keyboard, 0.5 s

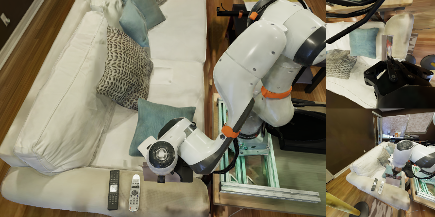R -4 889 324, 0 97 26, -5 26 -96, 3. Camera 1486, 0 83 56, 100 0 0

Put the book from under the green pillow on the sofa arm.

> d19 f36 s101 k2 e3 x3
